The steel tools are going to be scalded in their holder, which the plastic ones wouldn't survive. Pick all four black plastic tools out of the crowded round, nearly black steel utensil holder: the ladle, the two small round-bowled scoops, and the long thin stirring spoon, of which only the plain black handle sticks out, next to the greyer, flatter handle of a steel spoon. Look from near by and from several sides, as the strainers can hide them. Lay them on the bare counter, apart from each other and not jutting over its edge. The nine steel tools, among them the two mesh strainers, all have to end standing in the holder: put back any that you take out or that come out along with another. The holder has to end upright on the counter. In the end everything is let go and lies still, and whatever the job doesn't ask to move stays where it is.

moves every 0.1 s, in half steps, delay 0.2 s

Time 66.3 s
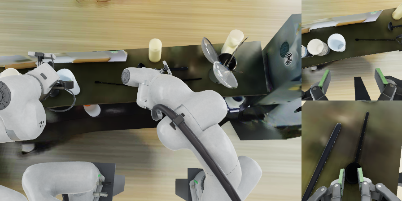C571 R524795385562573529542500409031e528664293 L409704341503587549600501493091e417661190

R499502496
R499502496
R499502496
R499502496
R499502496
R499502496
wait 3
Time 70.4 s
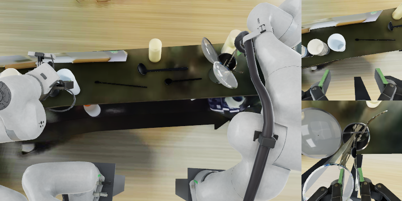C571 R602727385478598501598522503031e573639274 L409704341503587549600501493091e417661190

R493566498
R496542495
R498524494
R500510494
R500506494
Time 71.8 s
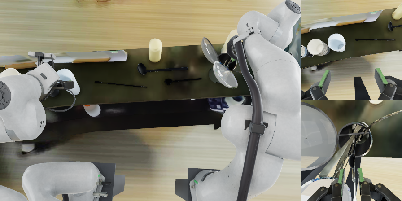C571 R601739386479598499598521504031e571641279 L409704341503587549600501493091e417661190

R498498494
R499496496
R499496496
R499496496
R499496496
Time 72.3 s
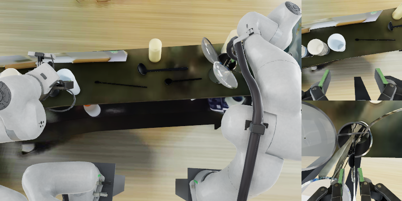C571 R601739385479598499598521504031e571641279 L409704341503587549600501493091e417661190

R496512500500498500500
R492526501497496499500
R490538502497496497500
R489544504494496496500
R492544507496496495500
R495542508497496497500
R497538508
R498536507
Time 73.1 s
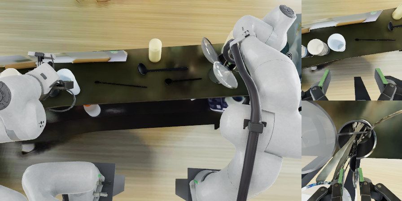C571 R599745385480598497598520506031e570641280 L409704341503587549600501493091e417661190

R498534507
R498534505
R498536505
R498536505
R498528507
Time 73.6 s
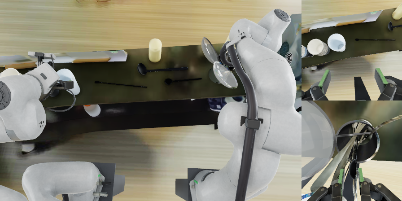C571 R598750384480598497598520507031e569642282 L409704341503587549600501493091e417661190

R500520506
R500514506
R502510506
R501510504
R501510504
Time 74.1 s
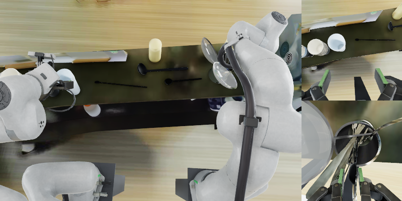C571 R597752385480598497598520507031e569643283 L409704341503587549600501493091e417661190

R501510504
R501510504
R501510504
R501510504
R501508504
R500504504
R500500504
R500498504
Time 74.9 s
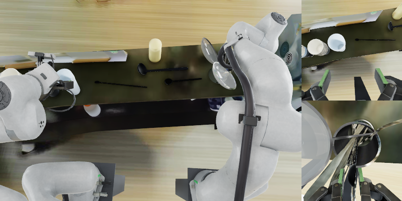C571 R598754385481598496598520507031e569643284 L409704341503587549600501493091e417661190

R500496504
R501496504
R501496504
R501496504
R501496504
R500496504
R500496504
R499496503
R499496503
R498496501
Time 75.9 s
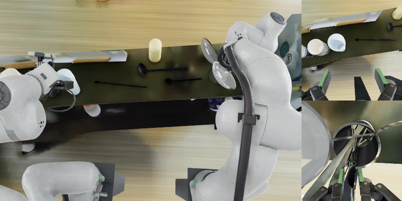C571 R598754385481598497598519507031e569644284 L409704341503587549600501493091e417661190

R498496501
R498496501
R498496501
R498496501
R498496501
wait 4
R499498498498500501468
R499498498498500501468
R499498498498500501472
R501500497498502501483
R501500497498502501488
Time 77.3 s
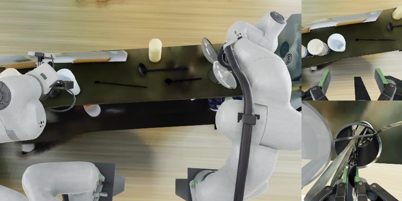C571 R597753385481598497598519507012e569644284 L409704341503587549600501493091e417661190

R501500497500502500488
R501500497499500498488
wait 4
R503484497495500498490
R503468497491500499490
R503452497487502499490
R507442497483502496490
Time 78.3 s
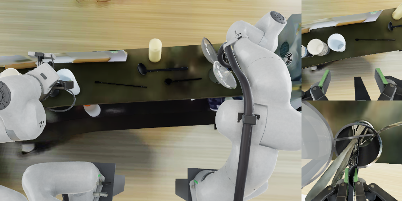C571 R597752385480598495598520507012e569644284 L409704341503587549600501493091e417661190

R511430496485504495490
R511426496485504495490
R512406491487504494490
R511386485487504494490
R513368482489504493490
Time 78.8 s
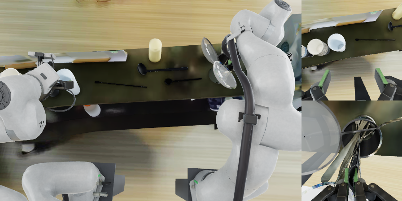C571 R596738384480597487597521506012e570643284 L409704341503587549600501493091e417661190

R511356479489504493490
R508352476491506493490
R503354475493508492490
R487374482499518487490
R471394485504526483490
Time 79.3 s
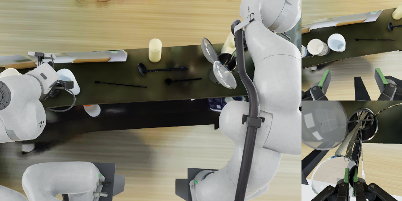C571 R596716382481596482598520505012e571642281 L409704341503587549600501493091e417661190

R448414488513536478490
R427424487518542474490
R410426487525550469490
R401428486529554470490
R406436484530552472490
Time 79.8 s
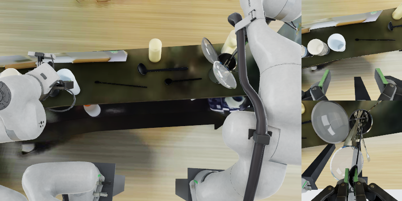C571 R586696382493600493598505482012e571638271 L409704341503587549600501493091e417661190

R415442483529548476490
R430454486526542479490
R442464488525538482490
R456474491521530483490
R464482494518524487490
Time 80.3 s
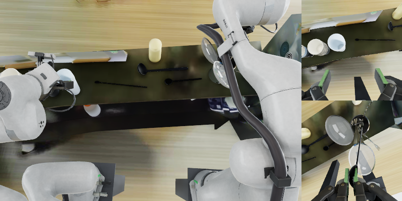C571 R572685381508600506591496458012e572634259 L409704341503587549600501493091e417661190

R479492495514516491490
R490498497509510496490
R497504499507506497490
R500506500506504498490
R500506500506502498490
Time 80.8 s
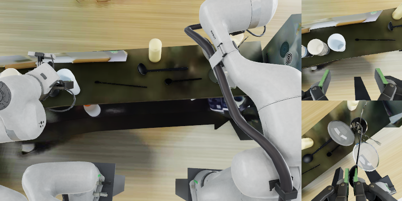C571 R568682380514599510586493449012e572634256 L409704341503587549600501493091e417661190

R499504498506502498490
R500504500506502498490
R500504500506502498490
R499504498
R499504498
R499504498
R499504498
R499504498
R497504499
R497504497
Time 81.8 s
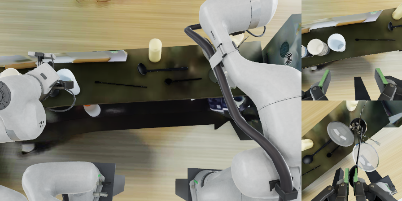C571 R568682380515598511585493448012e572634256 L409704341503587549600501493091e417661190

hold
hold
hold
hold
hold
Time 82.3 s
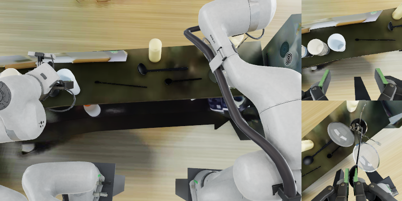C571 R568683380515598512585493448012e572633254 L409704341503587549600501493091e417661190

hold
R480502499502504499490
R458504497505508496490
R419510490510514492490
R388514487513518489490
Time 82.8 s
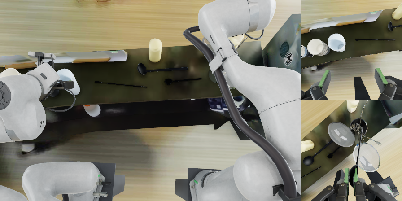C571 R565683380516598513584494446012e572633254 L409704341503587549600501493091e417661190

R356520480515522484490
R336522479517526483490
R327530478518530480490
R326538482520534480490
R338566489519538478490
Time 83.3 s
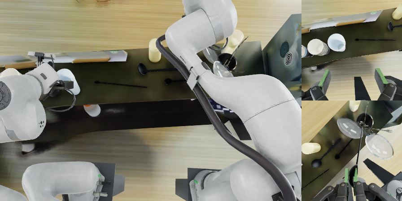C571 R539686376526594520576493435012e568634254 L409704341503587549600501493091e417661190

R349590491519540476490
R380626494516540475490
R408650499514540475490
R449672502512538476490
R480684503511534479490
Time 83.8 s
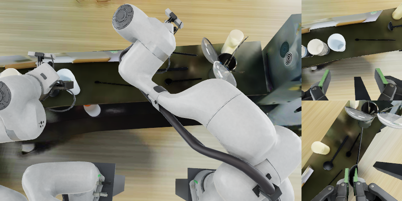C571 R510702372543586527559496420012e557636260 L409704341503587549600501493091e417661190

R503690507511530483490
R515692507511526485490
R519684506510524488490
R520676503508522488490
R517656504507518491490
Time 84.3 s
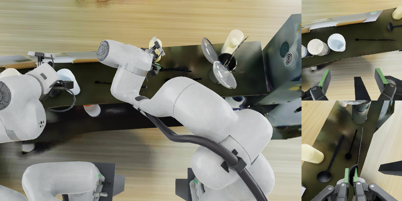C571 R508737371557578525543498410012e545642271 L409704341503587549600501493091e417661190

R515638507505514492490
R514624510502510495490
R515616511500508496490
R516612513499506498490
R516612513
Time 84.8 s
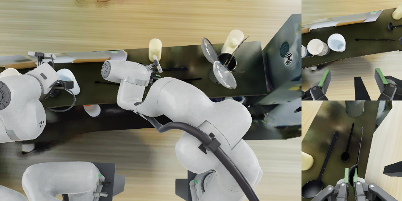C571 R510762370562575524536500407012e537649279 L409704341503587549600501493091e417661190

R511612511
R505610507
R497604503
R491596504
R488580507
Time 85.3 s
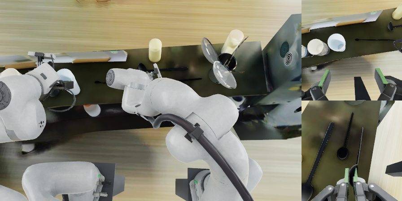C571 R511781370562574524536501407012e532655285 L409704341503587549600501493091e417661190

R488572509
R492564512
R496560512
R499548513
R501536515
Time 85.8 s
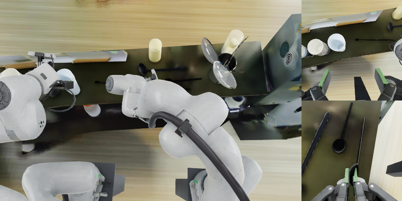C571 R508790369563574525536501407011e528660288 L409704341503587549600501493091e417661190

R501528515498504501521
R501524515498504501521
R502522512498504501521
R504520511497504499511
R504518511
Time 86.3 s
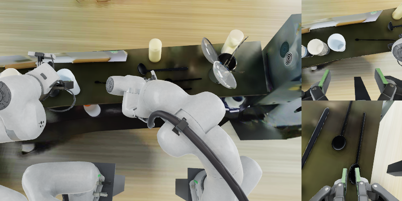C571 R508792369562574525536501407031e527662289 L409704341503587549600501493091e417661190

R504516511
R504516511
R504516511
R504516511
R504516511
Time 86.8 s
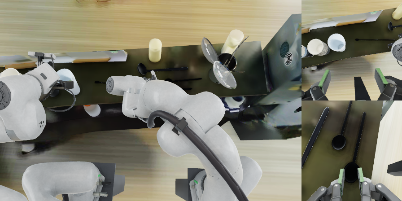C571 R508793370562574525536501407032e527662290 L409704341503587549600501493091e417661190

R505514509
R504512505
R503506501
hold
R503498497
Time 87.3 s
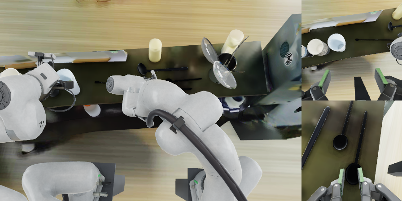C571 R508795371563574524535501406032e526664291 L409704341503587549600501493091e417661190

R505498496
R504498494
R504498494
R504498494
R504498494
R504498494
R504498494
R504498494
R503498497
R501496497
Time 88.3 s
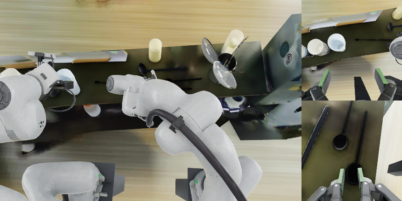C571 R508795371563574523534501406032e526664291 L409704341503587549600501493091e417661190

R499496496
R499498496
R499498496
R499478496
R499458496
R497424497
R495394493
R495372491
R496364489
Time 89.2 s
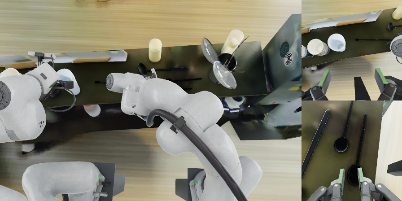C571 R508787373564574523533501406032e528661289 L409704341503587549600501493091e417661190

R497374486
R498388484
R502414482
R502432482
R503456484
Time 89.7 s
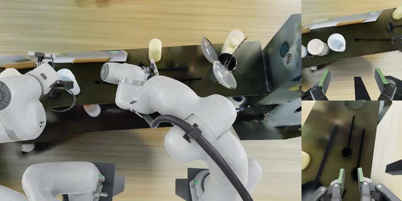C571 R507767373563574523533501406032e533654284 L409704341503587549600501493091e417661190

R503476484
R503486484
R503492484
R503492486
R503492486
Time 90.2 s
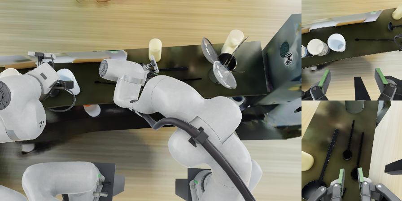C571 R507763373563574523533500406032e535651282 L409704341503587549600501493091e417661190

R503492486
R503492486
R503492486
R503492486
R502492489
R503494490
R502496495
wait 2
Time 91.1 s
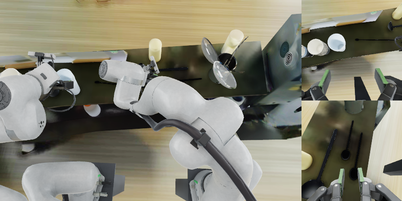C571 R507762371563574523534500406032e535650281 L409704341503587549600501493091e417661190

hold
hold
hold
hold
hold
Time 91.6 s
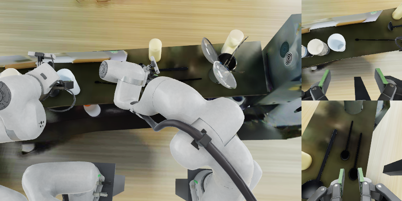C571 R507762371563574523534499406032e535650280 L409704341503587549600501493091e417661190

hold
hold
hold
hold
hold
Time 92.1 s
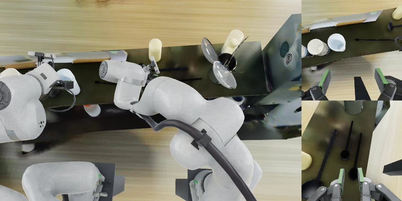C571 R507762371563574523534499406032e535650280 L409704341503587549600501493091e417661190

hold
hold
hold
hold
hold
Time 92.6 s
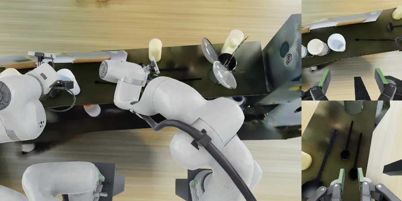C571 R507762371563574523534499406032e535650280 L409704341503587549600501493091e417661190

done
